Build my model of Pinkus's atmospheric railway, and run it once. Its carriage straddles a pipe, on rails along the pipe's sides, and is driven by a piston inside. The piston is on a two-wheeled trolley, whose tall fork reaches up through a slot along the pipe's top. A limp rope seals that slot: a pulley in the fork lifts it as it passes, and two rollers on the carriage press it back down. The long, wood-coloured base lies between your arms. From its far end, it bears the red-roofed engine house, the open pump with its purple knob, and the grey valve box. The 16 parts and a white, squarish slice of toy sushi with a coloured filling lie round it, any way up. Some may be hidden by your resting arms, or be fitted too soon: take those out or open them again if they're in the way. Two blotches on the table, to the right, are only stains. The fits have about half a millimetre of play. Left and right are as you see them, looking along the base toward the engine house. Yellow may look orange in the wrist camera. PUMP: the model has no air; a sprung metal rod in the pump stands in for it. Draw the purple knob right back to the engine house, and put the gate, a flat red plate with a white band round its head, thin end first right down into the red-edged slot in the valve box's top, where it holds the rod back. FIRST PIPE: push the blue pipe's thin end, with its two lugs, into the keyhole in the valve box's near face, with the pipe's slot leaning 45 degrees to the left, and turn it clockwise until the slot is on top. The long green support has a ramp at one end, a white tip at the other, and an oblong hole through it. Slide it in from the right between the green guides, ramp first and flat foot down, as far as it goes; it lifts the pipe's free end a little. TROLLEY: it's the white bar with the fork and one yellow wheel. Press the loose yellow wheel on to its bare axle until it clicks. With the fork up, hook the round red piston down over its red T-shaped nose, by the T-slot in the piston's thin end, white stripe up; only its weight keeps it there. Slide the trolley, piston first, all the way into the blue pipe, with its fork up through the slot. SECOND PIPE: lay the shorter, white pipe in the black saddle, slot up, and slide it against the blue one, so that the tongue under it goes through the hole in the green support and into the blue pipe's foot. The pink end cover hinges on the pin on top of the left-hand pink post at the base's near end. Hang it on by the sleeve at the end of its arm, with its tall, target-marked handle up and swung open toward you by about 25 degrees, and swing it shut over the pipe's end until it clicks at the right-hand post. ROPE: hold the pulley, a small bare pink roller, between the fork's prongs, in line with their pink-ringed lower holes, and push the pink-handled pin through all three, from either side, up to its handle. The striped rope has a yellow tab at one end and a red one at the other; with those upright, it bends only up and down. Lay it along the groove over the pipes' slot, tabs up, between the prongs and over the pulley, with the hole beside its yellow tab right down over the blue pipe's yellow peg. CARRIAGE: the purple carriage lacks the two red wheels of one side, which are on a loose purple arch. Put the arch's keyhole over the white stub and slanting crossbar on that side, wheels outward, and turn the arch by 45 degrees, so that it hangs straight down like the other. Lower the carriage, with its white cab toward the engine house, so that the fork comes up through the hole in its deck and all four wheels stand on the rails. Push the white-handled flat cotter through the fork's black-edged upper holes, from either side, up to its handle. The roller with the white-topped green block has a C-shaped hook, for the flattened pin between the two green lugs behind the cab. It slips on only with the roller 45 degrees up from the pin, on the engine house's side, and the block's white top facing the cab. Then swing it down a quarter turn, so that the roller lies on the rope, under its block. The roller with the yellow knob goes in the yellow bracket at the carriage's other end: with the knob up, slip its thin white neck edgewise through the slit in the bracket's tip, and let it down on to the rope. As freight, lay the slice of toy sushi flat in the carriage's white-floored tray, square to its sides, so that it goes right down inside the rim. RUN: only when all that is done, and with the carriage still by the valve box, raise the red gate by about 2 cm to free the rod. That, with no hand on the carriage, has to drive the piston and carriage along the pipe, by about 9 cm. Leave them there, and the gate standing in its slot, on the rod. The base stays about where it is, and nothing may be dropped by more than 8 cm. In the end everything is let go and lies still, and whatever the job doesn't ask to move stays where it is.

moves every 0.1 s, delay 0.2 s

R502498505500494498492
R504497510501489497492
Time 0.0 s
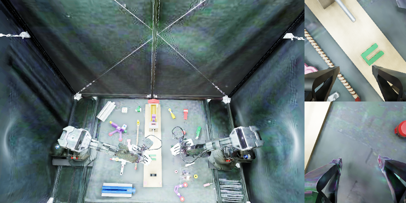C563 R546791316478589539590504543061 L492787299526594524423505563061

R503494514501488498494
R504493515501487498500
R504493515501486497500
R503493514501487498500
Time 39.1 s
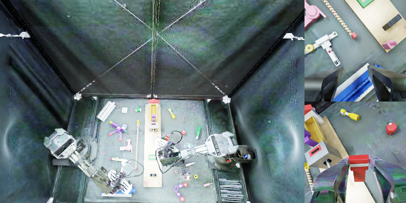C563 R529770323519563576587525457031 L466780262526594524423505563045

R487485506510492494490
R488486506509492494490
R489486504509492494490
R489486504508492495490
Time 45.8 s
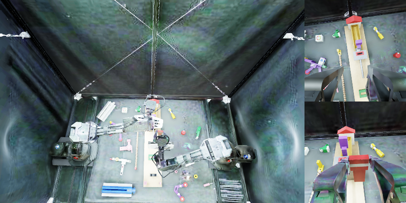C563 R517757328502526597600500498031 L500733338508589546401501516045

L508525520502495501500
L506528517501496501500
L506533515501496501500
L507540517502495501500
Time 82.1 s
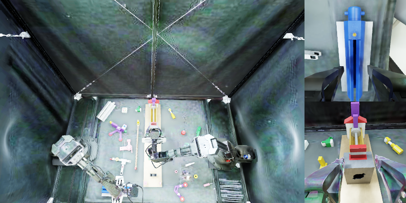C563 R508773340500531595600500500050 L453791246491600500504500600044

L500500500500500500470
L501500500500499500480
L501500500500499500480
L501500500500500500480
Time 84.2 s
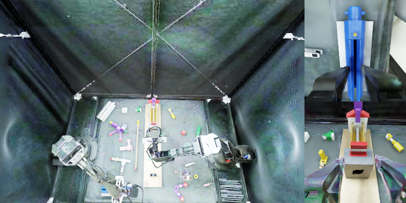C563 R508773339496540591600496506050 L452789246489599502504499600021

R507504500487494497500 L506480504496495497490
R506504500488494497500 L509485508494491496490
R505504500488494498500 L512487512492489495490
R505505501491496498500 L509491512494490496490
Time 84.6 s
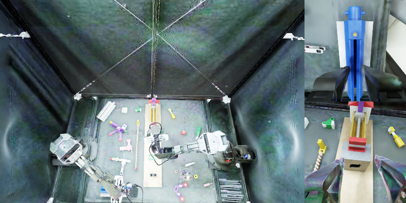C563 R509774338491554584599494515050 L453784246490600500502501600021

R505505501491496498500 L508492512494490497490
R506506500490495498500 L508492512493490496490
R506505500489494499500 L510492515492488496490
R506504500491495499500 L509492513494490496490
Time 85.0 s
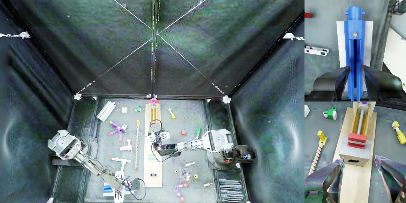C563 R510774337487564576597493522050 L456782250495600492492508599021

R505505500491495500500 L508492513494490496490
R505505499490494500500 L508493512494490496490
R506506499489493501500 L510492514493488496490
R506505501491495501500 L508494513494490496490
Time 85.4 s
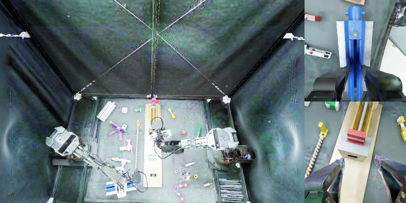C563 R511775336482572567595496530050 L460780253500599484481515597021

R505506500491494501500 L508493513494490496490
R505506499491493501500 L509493513494490495490
R506506499490493502500 L510493515494489495490
R506506500492494502500 L509493513495490495490
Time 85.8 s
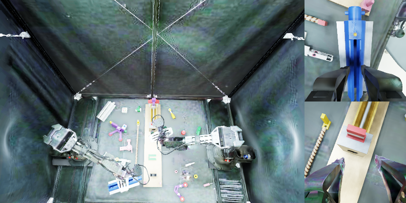C563 R513775336476578557592501538050 L463779257506597478471523593021

R506507499492494503500 L508493513494490495490
R506506498492493504500 L508494513494489495490
R506506498491493504500 L510494515494488495490
R505506499493494504500 L509493513495490496490
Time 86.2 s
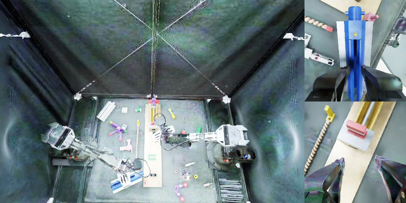C563 R514776335468582547588508546050 L466778261514595473462530587021

R505507499493494505500 L509494513495490496490
R506507498494493506500 L509494513495490495490
R507508497493493506500 L511494515495489494490
R506507498494494506500 L509494514495490495490
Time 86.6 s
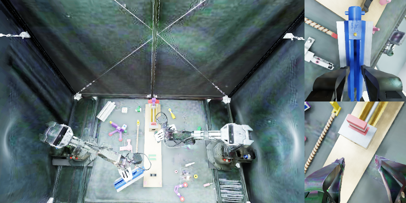C563 R516776334459583537583517553050 L470776265521593470454537581021

R505507499495495507500 L509495514495489495490
R506507498496495508500 L510495514495489495490
R507507497497494508500 L511496515495488495490
R507507498497494508500 L510496515495489496490
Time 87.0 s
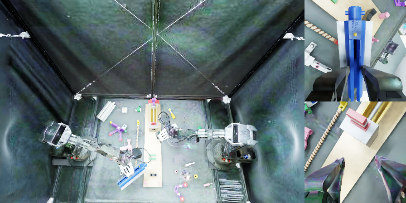C563 R517777333449581529576527559050 L473775269530590468447544573021

R506507498499495508500 L510497516496489496490
R506506499500496509500 L510498516496489496490
R507508497501496509500 L511498516496489495490
R507508497502495509500 L511499516496489496490
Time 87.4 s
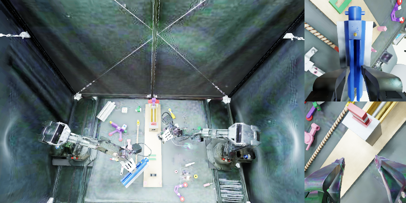C563 R519778332439576524568535564050 L477775274538587468441549564021

R506507499501498506500 L507498512497492497490
R506507500503500506500 L506500512498492497490
R506507499503502506500 L508501513497491497490
R507508499504502507500 L510501515497490497490
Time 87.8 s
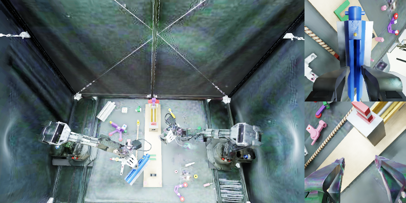C563 R521778331431569520559538571050 L481775278544584469437554556021

R507508498503502508500 L511501517497489497490
R505507498503500506500 L508503514498491498490
R505507499505499504500 L507505514498491498490
R506508498507499503500 L508507514498491498490
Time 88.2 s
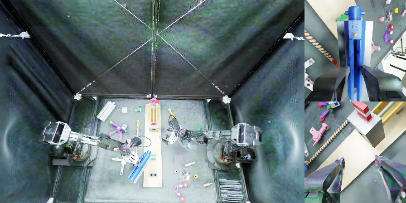C563 R523778330425561524556539573050 L484775282550581471434558547021

R507510498507499503500 L509507516498490498490
R507511497507499502500 L510507517497490498490
R507510499507500502500 L508507515498491498490
R507511499507500501500 L508507516498491498490
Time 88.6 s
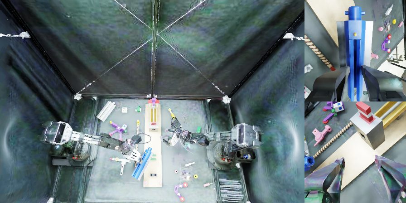C563 R524778330421555527552536578050 L488776286555579474431561539021

R507511498507500500500 L508507515498491498490
R507511499507501500500 L509507516499490498490
R507511499508501500500 L509507517499491498490
R507511499508500500500 L509508516499491498490
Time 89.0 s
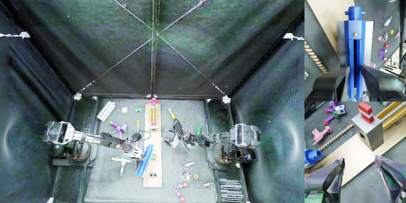C563 R525778329419549531549530582050 L491778290560577478429564530021

R506510500505500499500 L505505512499493499490
R507509501505501498500 L505505512499493499490
R507511500507501498500 L507506514499493498490
R507511499507501498500 L508508516500492498490
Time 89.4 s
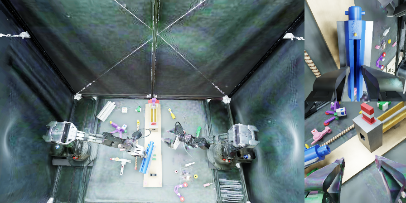C563 R526779328417545535548523585050 L494779294563575482428566523021

R507511500507501498500 L507507516500491499490
R507510500506501498500 L506506515499492499490
R507510500506501498500 L506504513500494498490
R506510500505501498500 L506503511500495498490
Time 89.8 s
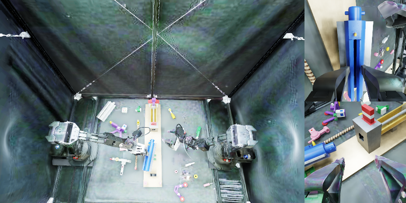C563 R527779328417541538548516586050 L497782297566574487427567515021

R507510501504501497500 L505502511500495498490
R506510501504501497500 L505502510500495499490
R506510501504501497500 L505501511500495498490
R506510501504501497500 L506500511501496498490
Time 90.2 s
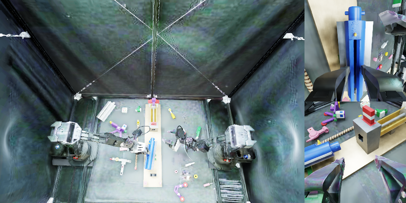C563 R528779328417539540548511587050 L499783300567573490428568511021

R506510501503501497500 L506499510501496498490
R506510501503501497500 L505500509501496499490
R506510501503501497500 L506499508501496498490
R506510501503501497500 L506498509501497498490
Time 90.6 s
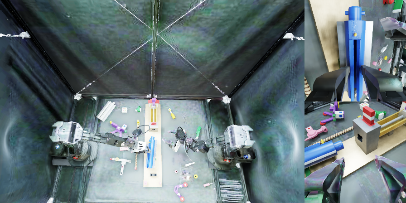C563 R528779327417538542548507588050 L500784302568573492428569507021

R506510501503501497500 L506498508501497498490
R506510501503501497500 L506498509500497498490
R506509501503501497500 L506498509500497498490
R506509501503501498500 L506498509501496498490
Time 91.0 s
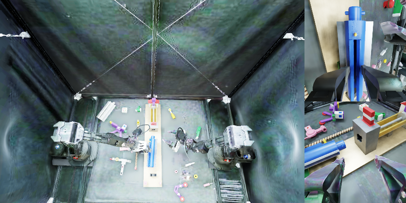C563 R528780327418537543548504588050 L501785303569572495428569505021

R505507500503500498500 L506497509501496497490
R505507500503500498500 L506498508501497498490
R505507501503501498500 L505498508500497498490
R505506501502501498500 L504498507500497498490
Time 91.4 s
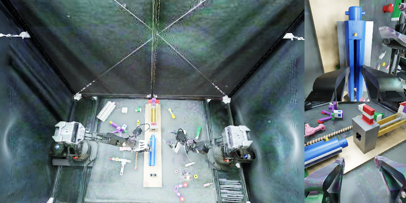C563 R529781327418536544548501588050 L502786305570572497428570503021

R504506500 L503497506
R503505501 L503497505
R503506501 L502496504
R503504501 L502497504
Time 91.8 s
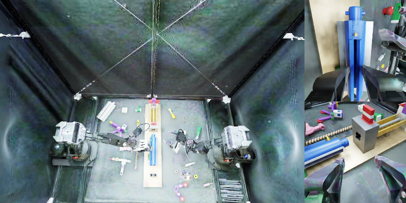C563 R529781327418536545548499588050 L503786306570571498429570501021

R502503500 L502497504
L503496504
L501498503
L501498502
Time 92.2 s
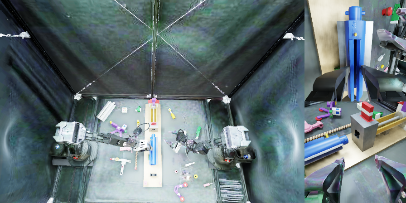C563 R530782327419536545548498588050 L503786306571571499429571501021

L500499500
hold
hold
L500499504
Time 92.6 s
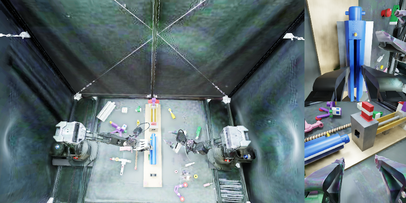C563 R530782327419537545548498588050 L504785307571571499429571501021

L499499508
L500498510
L500498507
L500498505
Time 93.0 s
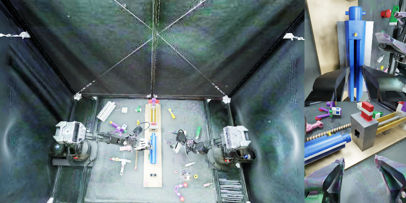C563 R530782327419536545548498588050 L504786308571571499429571502021

L499498506
L499498508
L500498508
L500498505
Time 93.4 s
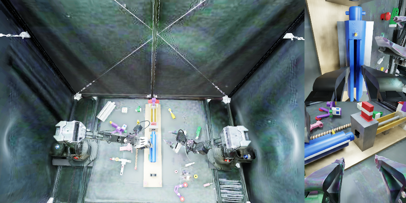C563 R530782327419536545548498588050 L503785311571571499429571502021

L500498501
hold
L500498499
hold
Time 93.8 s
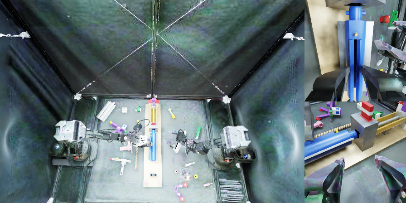C563 R530782327419536545548498588050 L504785313571570500430571501021

hold
hold
hold
hold
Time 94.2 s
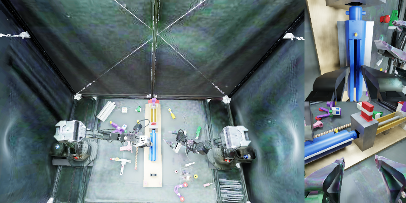C563 R530782327419537545548498588050 L504785313571570499430571501021

hold
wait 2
L500501500499499500490
hold
hold
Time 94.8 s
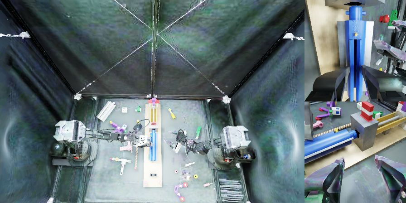C563 R530782327419537545548498588050 L504785312571570499430571501021

hold
hold
hold
hold
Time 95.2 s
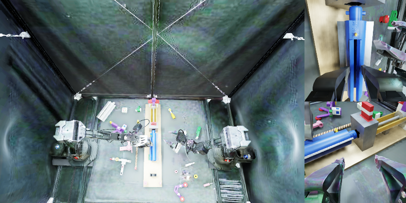C563 R530782327419537545548498588050 L504785312572570499430572500021

hold
hold
hold
hold
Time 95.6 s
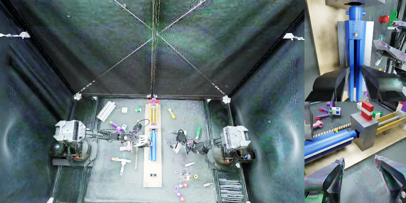C563 R530782327419537545548498588050 L504785312572570499430572500021

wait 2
L499502500
L499502500
L498502500
L498502502
L498502503
L499502504
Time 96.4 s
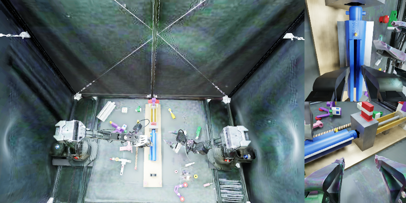C563 R530782327419537545548498588050 L504785313572570499430572500021

L499502504
L499502503
L499502504
L499502505
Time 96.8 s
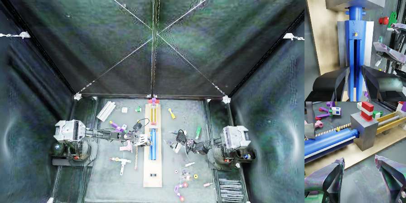C563 R530782327419537545548498588050 L504785314572570499430572500021

L500502506
L500502507
L500501508
L500500507
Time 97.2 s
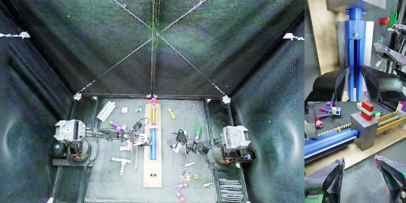C563 R530782327419537545548498588050 L503785315572570499430572500021

L501501506
L501501504
L501501504
L501500504
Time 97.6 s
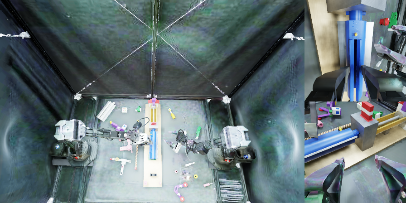C563 R530782327419537545548498588050 L503785315571570499430571501021

L501501504
L501500503
hold
hold
hold
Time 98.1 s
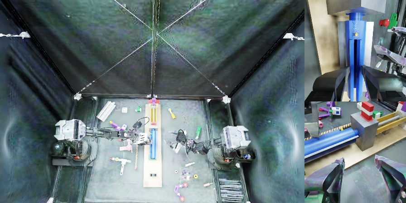C563 R530782327419537545548498588050 L503785316572570499430572500021

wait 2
L500501502
L500500506
L501500506
L500500507500499500490
L501500507
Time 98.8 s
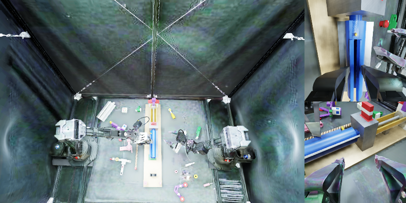C563 R530782327419537545548498588050 L503785317572570499430572500021

L500500506
L500499504
L500499502
hold
